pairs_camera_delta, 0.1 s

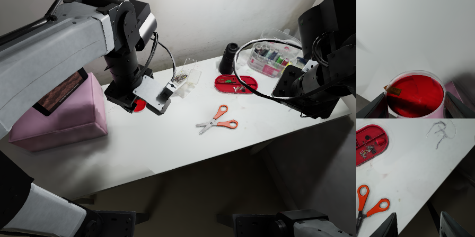R 255 -44 436, 23 7 97, 86 46 -24, 40. L -111 -45 502, -4 42 91, -43 82 -39, 53. Camera 569, -2 -42 -91

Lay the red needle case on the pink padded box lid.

R: position x=+0 y=+0 z=+0 rotation rx=+0.0 ry=+0.1 rz=+0.0 grip=+1 | L: position x=-37 y=+4 z=-24 rotation rx=+0.5 ry=-3.8 rz=-3.2 grip=-5
